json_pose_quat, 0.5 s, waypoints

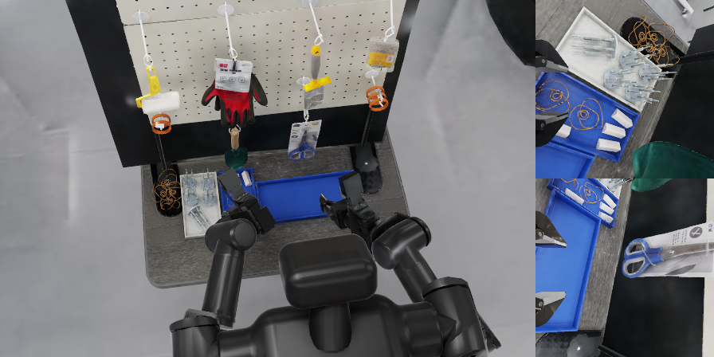R 475 -133 164, 76 24 -60, 27 -96 -3, 51. L 503 124 94, 49 24 -84, 47 -88 2, 45. Camera -262 144 1761, 45 -6 -89, -14 -99 0
{"right": {"position": [0.475, -0.133, 0.164], "rotation": [0.075, -0.887, -0.117, -0.441], "gripper": 0.051}, "left": {"position": [0.503, 0.124, 0.094], "rotation": [0.059, -0.930, -0.235, -0.277], "gripper": 0.045}}

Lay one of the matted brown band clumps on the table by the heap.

{"right": {"position": [0.472, -0.128, 0.152], "rotation": [0.050, -0.902, -0.115, -0.413], "gripper": 0.050}, "left": {"position": [0.510, 0.113, 0.086], "rotation": [0.060, -0.937, -0.249, -0.236], "gripper": 0.043}}
